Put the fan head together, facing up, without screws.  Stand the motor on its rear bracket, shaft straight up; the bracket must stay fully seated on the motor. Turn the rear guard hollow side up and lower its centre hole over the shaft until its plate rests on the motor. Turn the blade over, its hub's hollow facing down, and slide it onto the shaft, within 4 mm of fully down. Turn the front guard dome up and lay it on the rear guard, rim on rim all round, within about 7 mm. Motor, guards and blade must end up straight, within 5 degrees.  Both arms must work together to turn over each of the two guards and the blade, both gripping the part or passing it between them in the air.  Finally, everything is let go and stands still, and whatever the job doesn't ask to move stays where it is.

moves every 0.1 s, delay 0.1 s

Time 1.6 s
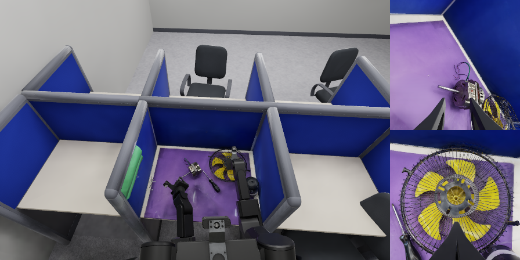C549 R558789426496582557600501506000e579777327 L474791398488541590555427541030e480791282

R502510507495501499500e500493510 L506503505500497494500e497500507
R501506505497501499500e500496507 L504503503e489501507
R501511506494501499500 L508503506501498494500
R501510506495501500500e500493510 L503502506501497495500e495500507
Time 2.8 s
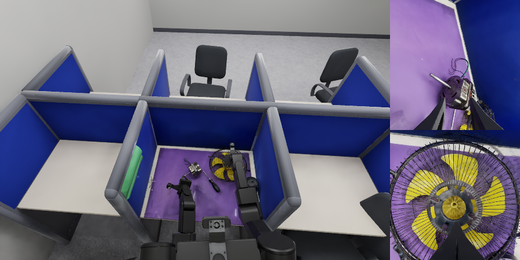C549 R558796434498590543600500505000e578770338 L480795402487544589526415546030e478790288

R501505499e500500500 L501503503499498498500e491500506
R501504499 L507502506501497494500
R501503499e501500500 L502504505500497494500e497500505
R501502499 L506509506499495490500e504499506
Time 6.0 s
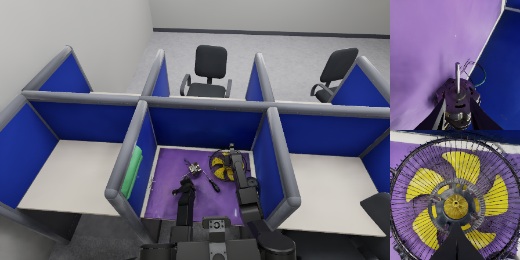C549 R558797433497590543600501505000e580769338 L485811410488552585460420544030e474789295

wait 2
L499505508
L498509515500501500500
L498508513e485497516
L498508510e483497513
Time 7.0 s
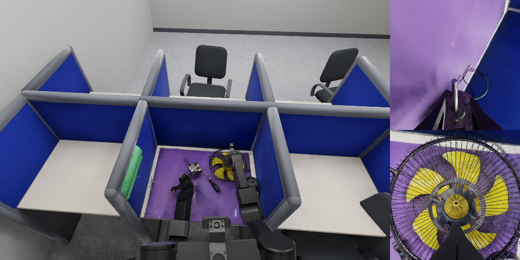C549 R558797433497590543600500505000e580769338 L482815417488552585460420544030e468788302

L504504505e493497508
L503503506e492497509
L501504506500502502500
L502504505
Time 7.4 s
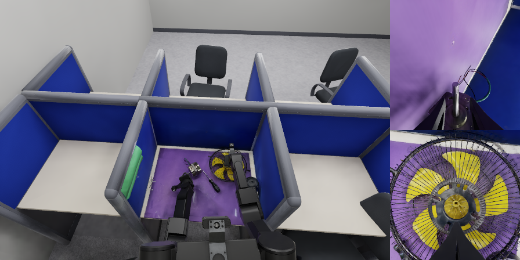C549 R558797433497590543600500505000e580769338 L482816419489552585459420544030e466787305

L504503502500501501470
L504501500500501501470
L504500499500501501485
L504498500501501501494
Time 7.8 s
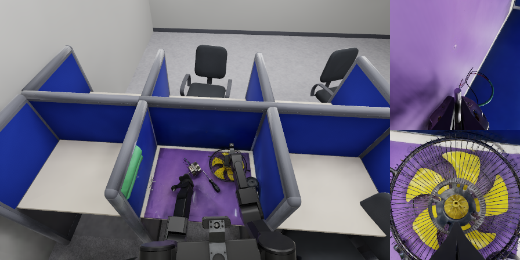C549 R558797433497590543600500505000e580769338 L482818420488553584460420544006e466786306

L504498500501501501494
L504498500501501501494
L504498500
L503498500
L503499500
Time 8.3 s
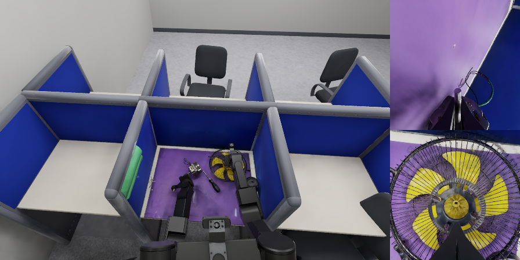C549 R558797433497590543600500505000e580769338 L483818420488552585460419544007e466786306

L503500499
L503501499
L502501499
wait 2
L499483500
L497466500
L495448503503499499494
L493438507506498498494
L493441515509498497494
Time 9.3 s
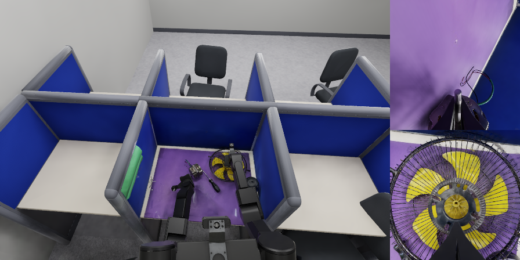C549 R558797433497590543600500505000e580769338 L484814416489560580464423553007e466787305

L493453517510498497494
L494468514507498498494
L495475511506498498494
L495475511506498498494
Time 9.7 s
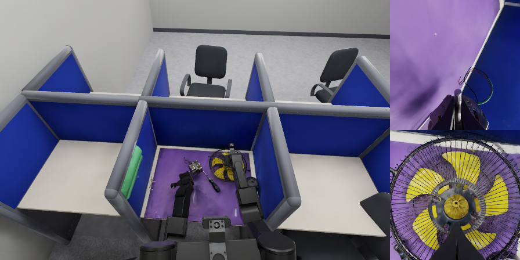C549 R558797433497590543600500505000e580769338 L483807417489557581463422550007e466786306

L495475511506498498494
L496477510506499498494
L497482508504499499494
L498492504
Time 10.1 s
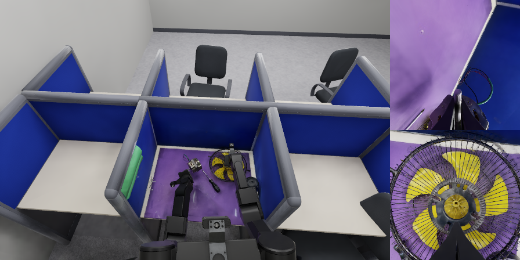C549 R558797433497590543600500505000e580769338 L482802420489553584461420546007e466786306

hold
L500503499
L500503499
L500502499e500500499
L499502499501501502494e499501499
L497501501502501505494e499501499
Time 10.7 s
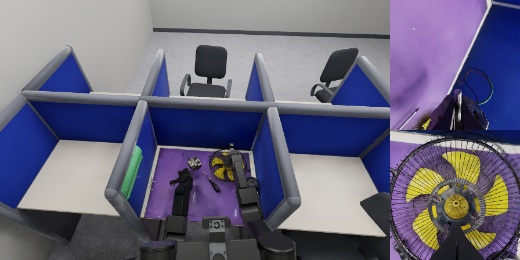C549 R558797433497590543600500505000e580769338 L482800421489552584461419545007e466786307

L493501500502501509494e498501498
L495502500502503510494e498501498
L496501501503504512494e497501498
L496501501503505514494e497501498
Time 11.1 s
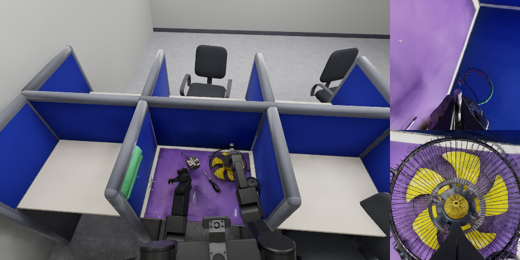C549 R558797433497590543600500505000e580769338 L479799422484547587472414542007e465786307

L496502500503506516494e496501497
L495501500503506517494e496501497
L496501500502507519494e496501497
L497500500502507520494e496501498
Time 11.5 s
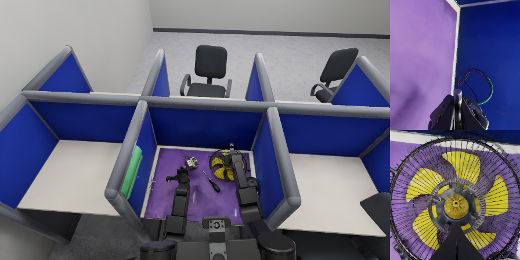C549 R558797433497590543600500505000e580769338 L475797423481539590497408539007e464786307

L498499500502507520494e496501498
L499499499502508522494e495501497
L500500499501509523494e495501497
L500501498500509523494e495501497
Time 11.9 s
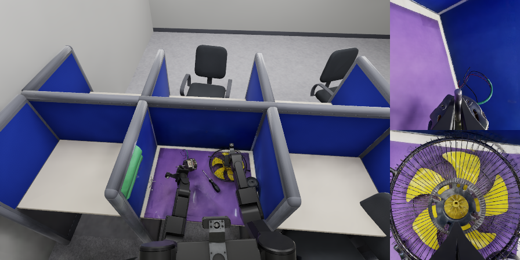C549 R558797433497590543600500505000e580769338 L474794424481531593530411535007e463786307

L500502498500508523494e495501497
L501502497499508524494e495501497
L502504497498508524494e495501497
L502504496498507524494e495501497
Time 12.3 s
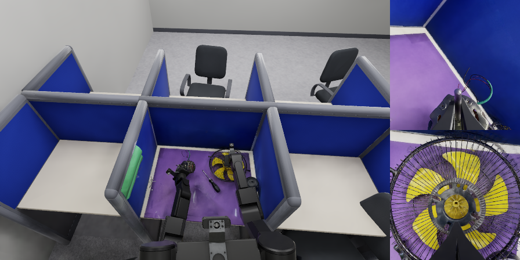C549 R558797433497590543600500505000e580769338 L473793424483526595562428531007e461786306

L501505496497506524494e495501497
L500505495497506523494e495501497
L500505495497505522494e495501497
L499506495497504521494e496501497
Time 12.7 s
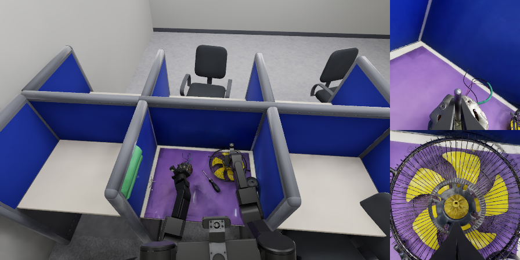C549 R558797433497590543600500505000e580769338 L473792424484525595585454526007e460786306

L499506495497504520494e496501497
L498506495497503519494e496501497
L498505495497502517494e496501497
L498505495497501515494e497500498
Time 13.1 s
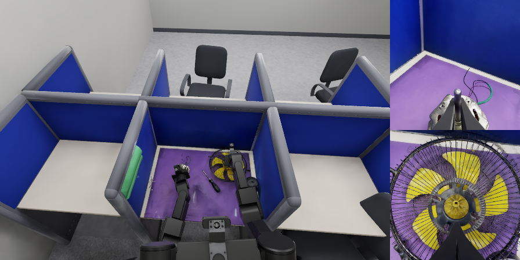C549 R558797433497590543600500505000e580769338 L473793423482526595595480523007e458786305

L499504495498501513494e497501498
L498504495499501511494e497501497
L497505496499500509494e497501497
L497505497499500506494e498501498
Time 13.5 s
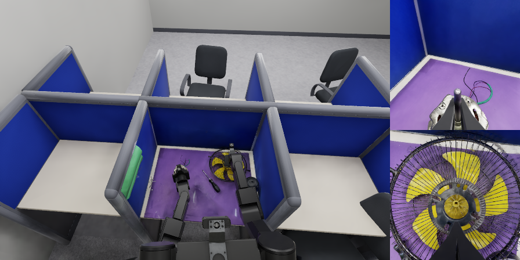C549 R558797433497590543600500505000e580769338 L473793422481527594598495521006e458786305

L499504497500500504494e499501498
L498502498
L498503497
L498502498
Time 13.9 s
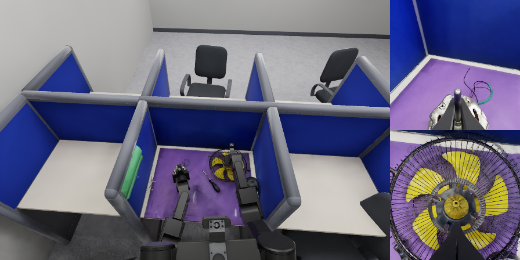C549 R558797433497590543600500505000e580769338 L473793422480527594598498521006e458786305

L499503498
L499502499
hold
hold
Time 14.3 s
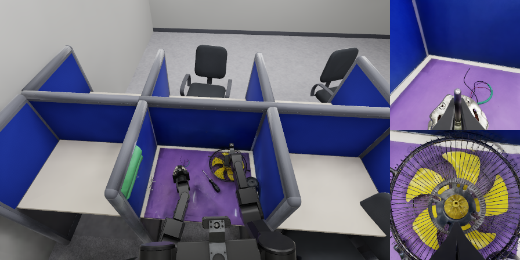C549 R558797433497590543600500505000e580769338 L473794421480527594598499521007e457786304

hold
R500508505 L499504500
R500514509 L499508500
R500515505 L500509499
R498512505 L500510499
R496510507 L500508500
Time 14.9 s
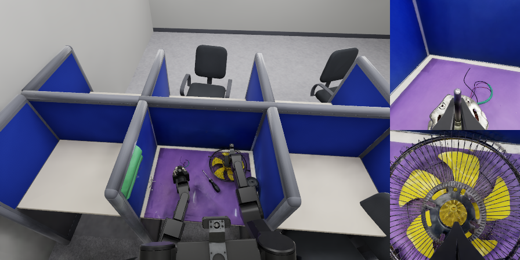C549 R559801436498590543600500504000e580768339 L472796421480526594598501521007e457786304

R495509506 L500507500
R494508504 L501506500
R494508503 L501506500e496498503
R494508503 L501508500e495498503
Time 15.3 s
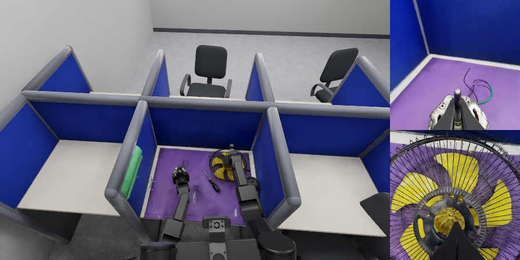C549 R560805438499590543600499504000e580767341 L472797421479525595598501521007e457786304

R494506503 L502509500
R495504501498499501530 L502511500
R495504500498499501530 L501513500
R495503499499500501522 L501513500497500499494
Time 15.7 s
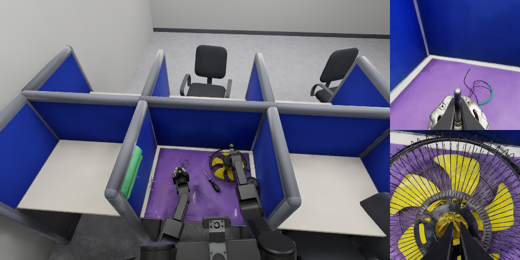C549 R560806439499590543600499505013e579766342 L472797421479523595598500521007e456786305

R494504498499500501510 L501512499496500499494
R494503499499500501510 L501512498496500499494
R495502499499500501510 L501512498497500499494
R495504498499500501510 L501512498497500499494
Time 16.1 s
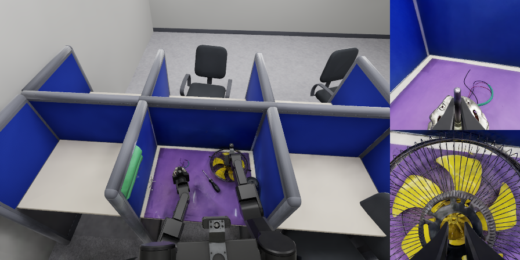C549 R560805439499590543600499505019e579765342 L472797422479523595598500521007e456786305

R495504498499500501510 L501512498497500499494
R495502499499500501510 L501510498497500499494
R495501500499499501510 L501508498
R496501500500499501510 L501507498
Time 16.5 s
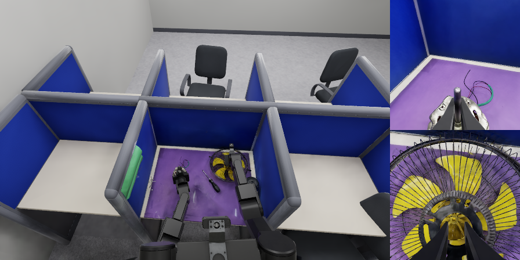C549 R559805439499590543600499504020e579765342 L472797422479523595598500521007e456786305

R497501499500500500509 L501507498
R496502498500499500509 L500507498
R497501499500499500509 L500505498
R498502499500500500509 L500503499
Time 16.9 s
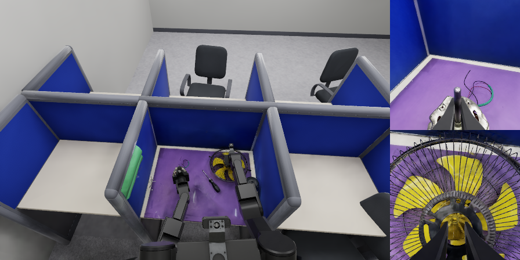C549 R559805439499590543600500504020e579765342 L472798422479524595598500522007e456786305

R498501499500500500509
R498502498500500500509
R500501499500500500509
R500502499500500500509
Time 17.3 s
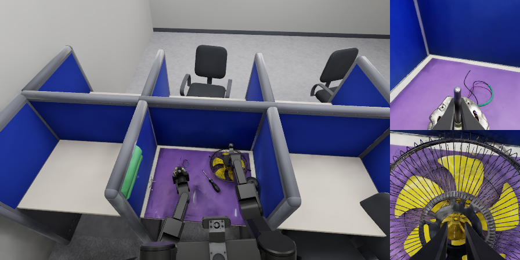C549 R559805439498590543600500504020e579765342 L472798422479524595598500522007e456786305

R499488499500500501509 L500501499500500500529
R499475498500499501509 L500501499500500500529
R497466500505499504509 L500500499500500500523
R498459503510500507507 L500498500501500500505
R497458502513500510507 L503492487
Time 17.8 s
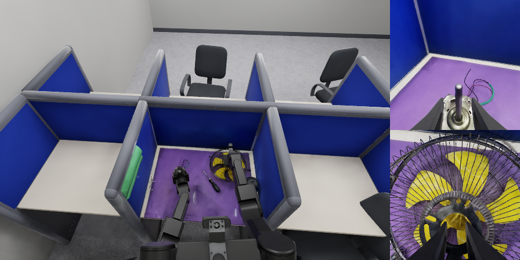C549 R556801436494591541600504506023e579767341 L472799422479525595598500522034e456786305

R495460501514499512507 L505488475
R495464498515499513507 L508482471506501504500
R494464498516499514507 L507477477509501507500
R492464497515499514507 L504475485512502510500e489501490
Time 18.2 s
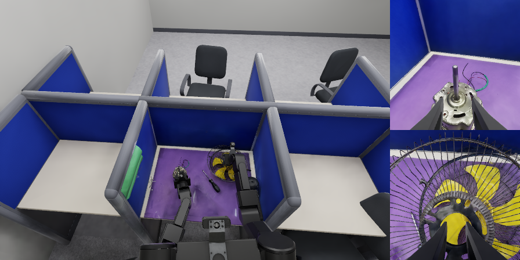C549 R551791434475582552597523511023e579772335 L475797413479523595598503521034e456788299

R491463498514499513507 L503474488514502513500e487500494
R485463497513497511507e500506492 L501478490514502515500
R481465496511496510507e499504494 L503480490514502514500
R478469495509495506507 L503483490512501514500
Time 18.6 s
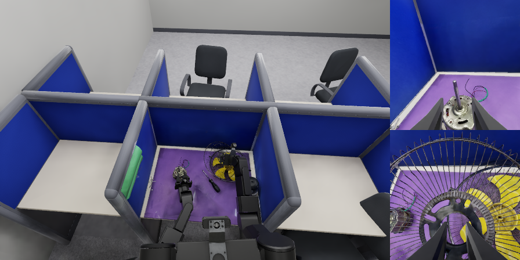C549 R544782432458567561590540518023e577776329 L477787409478500598596517521034e453788296

R473470495507494504507 L502485491511501513500
R478474497506495503507 L501489493508501509500
R478474497505495502507 L501490493508501510500
R476474495505494502507e501496506 L501487491510501513500
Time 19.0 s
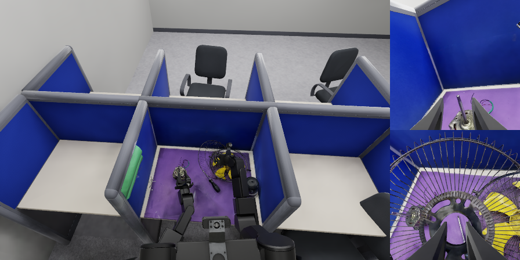C549 R534776428449561560585545527023e573777328 L478780406480482596593528524034e452788295

R476475497505495503507e504496506 L501492494507502509500
R477476496506495501507 L500492493508501510500
R478474497506494502507 L501488492510501512500
R478473497505495503507 L502493494507501510500
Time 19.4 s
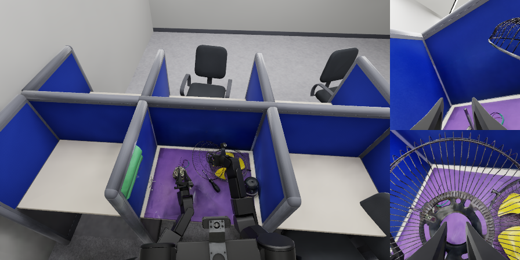C549 R524772425441558556581548534023e572777329 L479774403485467593588538527034e450788294

R474472497505495503507 L501492494508501511500
R473468497506494503507e503491513 L502488492511501512500
R477469498506494502507e509490514 L501490494508501510500
R494477502507497498507 L502488495509501511500
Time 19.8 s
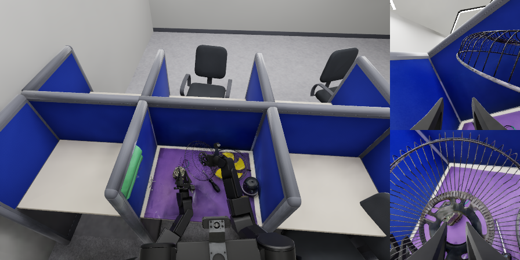C549 R510767421433554551574553542023e569776330 L480770400492455589583546532034e448787294

R509484506505501499507 L503482492513501514500
R512488505504502499507 L503484493513501515500
R511488505504502499507e517494506 L502485495513502515500
R511489505504502499507e519493507 L500489500508501510500
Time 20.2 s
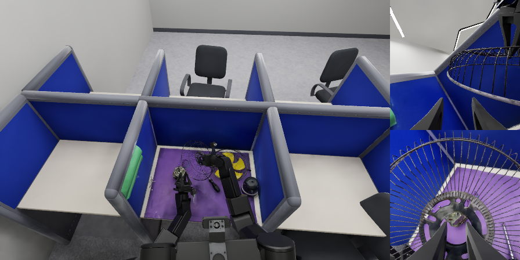C549 R507765421431552551573553544023e569775332 L482766396502441581574555538034e445786295

R512489504504501496507 L500490503509500510500
R506488504503501499507 L503488501513501514500
R502491503502500500507 L502492507514501516500
R502498501500500500507 L499493509514501516500
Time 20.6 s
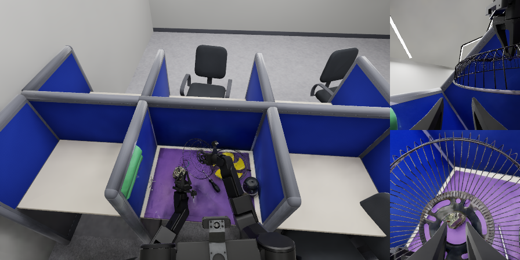C549 R509762422432552553574550545023e573774333 L484762395514431571565560546034e443785299

R503501501500501500507 L501497511513501516500
R502501500500500500507e511497503 L501497509513501516500
R499500499500500500507e510496503 L500499508507500510500
R501500500500500499507 L499498508508500510500
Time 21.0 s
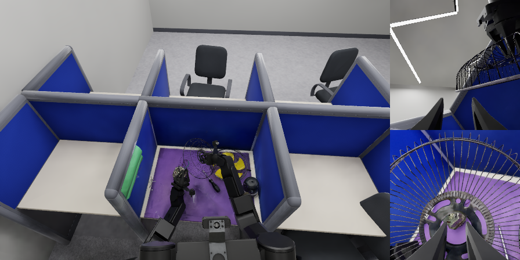C549 R510762422433552553574551545023e574773334 L484760398529424558554563556034e441782307

R499497501501500500507 L501496505512501514500
R499499500500500500507 L499496510507500509500
R498499500500500501507 L498496507503500504500
R499500500500500500507
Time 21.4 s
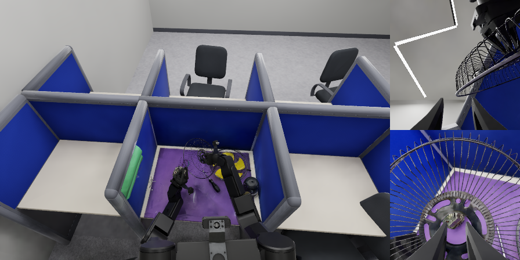C549 R511762422433552553574550545023e576772334 L485759400539422550547563562034e441779312

R499500500500500500507
R500500500500500500507
R501500500500500500507
R501500500500500500507
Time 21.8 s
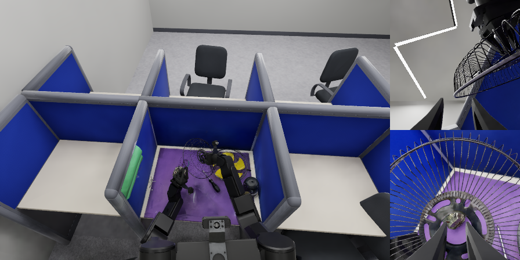C549 R510762422433552553574550545023e576772335 L485759400539422550546563562034e441779312

R501500500500500500507
R500500500500500500507
R501500500500500500507
R500500500500500500507
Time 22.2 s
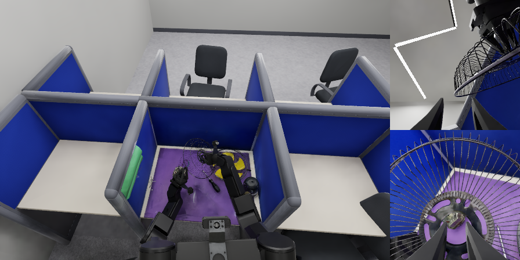C549 R510762422433552553574550545023e576772335 L485759400540423549546563562034e440779313

R500500500500500500507
R500500500500500500507
R500500500500500500507
R500500500500500500507
R500500500500500500507
R500500500500500500507 L500493507500500501500
R500500500500500500507 L500486513501500502500
R500500500500500500507 L502480515502500502500
R500500500500500500507 L504481514502500502500
R500500500500500500507 L507485509
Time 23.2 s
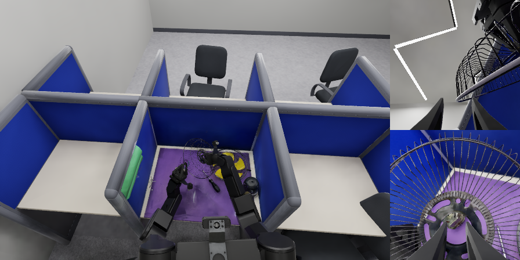C549 R510762422433552553574550545023e576772335 L484753405540422548545563564034e439776316

R500500500500500500507 L508486508
R500500500500500500507 L506491503500501500466
R500500500500500500507 L505495500501501499466
R500500500500500500507 L503498498500501499481
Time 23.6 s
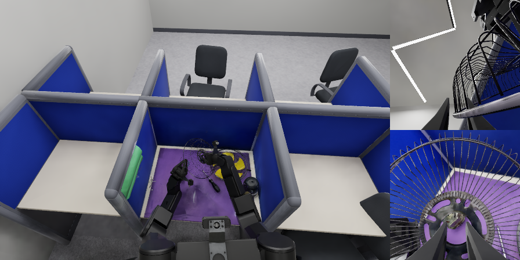C549 R510762422433552553574550545023e576772335 L485750408542423549543564563013e439775319

R500500500500500500507 L503499499500501499494
R500500500500500500507 L504499499500501500494
R500500500500500500506 L503499499500500500494
R500500500500500500506 L503499499
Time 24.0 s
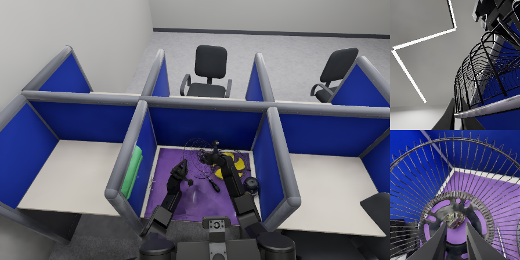C549 R511762422433552553574550545023e576772335 L485750408542423549544564563007e439775319

R500501500500500500506 L502499499
R499501500500500500506 L502500499
R500501500500500500506 L502500499
R500501500500500500506
R499501500500500500506
hold
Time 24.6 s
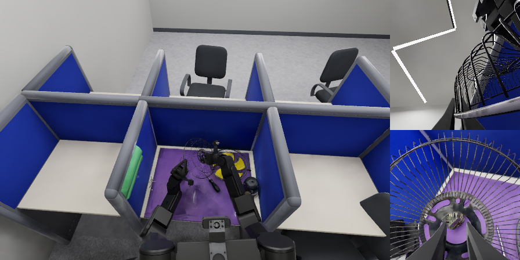C549 R511762422433552554574550545024e576772335 L486750408542423549544564563007e439775319

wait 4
R500501499499500500483
R500501499499500500483
R500501500500500500491
L498500500
